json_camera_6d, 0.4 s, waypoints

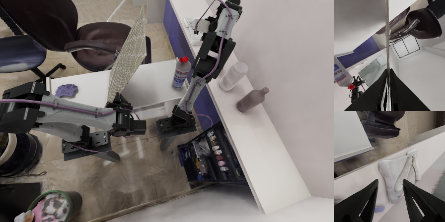R 196 -415 787, -30 -20 93, 12 -98 -17, 50. L -216 -71 646, -20 -80 57, -81 -19 -55, 4. Camera 780, 13 -39 -91
{"right": {"position": [0.196, -0.415, 0.787], "rotation": [-0.945, -0.061, -0.320, 0.122, -0.977, -0.173], "gripper": 0.050}, "left": {"position": [-0.216, -0.071, 0.646], "rotation": [-0.550, 0.570, 0.610, -0.811, -0.191, -0.553], "gripper": 0.004}}

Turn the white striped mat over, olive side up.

{"right": {"position": [0.196, -0.415, 0.789], "rotation": [-0.946, -0.058, -0.320, 0.117, -0.979, -0.166], "gripper": 0.050}, "left": {"position": [-0.236, -0.061, 0.689], "rotation": [-0.865, 0.432, 0.257, -0.415, -0.323, -0.851], "gripper": 0.000}}
